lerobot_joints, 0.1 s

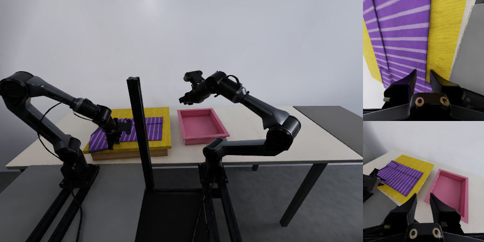R joints 47 34 -46 -13 55 16, 167 -195 317, 67 42 -61, 53 -85 -1, 31. L joints -68 71 -24 39 46 -8, 159 169 109, 46 3 -88, -88 -2 -47, 31. Camera -518 -143 622, 86 -2 -52, -3 -100 0
{"right_j1.pos": 46.7, "right_j2.pos": 34.1, "right_j3.pos": -46.1, "right_j4.pos": -13.0, "right_j5.pos": 54.6, "right_j6.pos": 16.0, "right_grip.pos": 31, "left_j1.pos": -68.4, "left_j2.pos": 71.0, "left_j3.pos": -24.4, "left_j4.pos": 39.1, "left_j5.pos": 46.0, "left_j6.pos": -8.3, "left_grip.pos": 31}

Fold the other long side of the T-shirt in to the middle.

{"right_j1.pos": 46.7, "right_j2.pos": 34.1, "right_j3.pos": -46.1, "right_j4.pos": -13.0, "right_j5.pos": 54.6, "right_j6.pos": 16.0, "right_grip.pos": 32, "left_j1.pos": -68.0, "left_j2.pos": 71.9, "left_j3.pos": -23.1, "left_j4.pos": 40.5, "left_j5.pos": 43.5, "left_j6.pos": -10.3, "left_grip.pos": 32}
